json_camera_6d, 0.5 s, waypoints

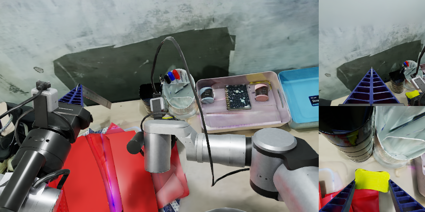R 29 62 883, 9 -18 98, 97 -19 -13, 67. L -198 -45 607, 16 -77 61, 99 15 -7, 2. Camera 864, -19 -46 -87
{"right": {"position": [0.029, 0.062, 0.883], "rotation": [-0.208, -0.965, -0.159, 0.974, -0.188, -0.128], "gripper": 0.067}, "left": {"position": [-0.198, -0.045, 0.607], "rotation": [0.035, -0.617, -0.786, 0.986, 0.149, -0.073], "gripper": 0.002}}

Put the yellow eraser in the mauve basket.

{"right": {"position": [0.117, 0.034, 0.803], "rotation": [-0.168, -0.985, -0.042, 0.978, -0.161, -0.131], "gripper": 0.054}, "left": {"position": [-0.198, -0.045, 0.607], "rotation": [0.035, -0.617, -0.786, 0.986, 0.149, -0.073], "gripper": 0.000}}
